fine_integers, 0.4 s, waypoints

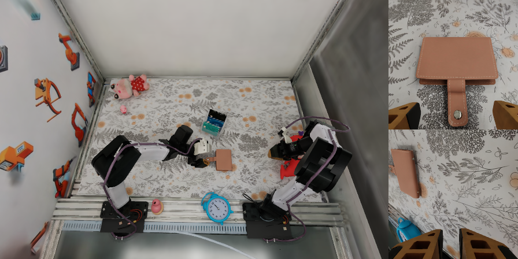R 226 -343 84, -1 65 -76, 0 -76 -65, 14. L 236 -55 50, 0 -81 -58, -100 0 1, 61. Camera -118 -12 946, 48 2 -87, 2 -100 -1
22643,-34313,8423,-24395,-9,110,1400,23642,-5506,5024,16568,-16374,8381,6138

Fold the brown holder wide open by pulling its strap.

22627,-34247,8397,-24289,-5,62,1274,23755,-6718,2543,16603,-16420,8385,4687
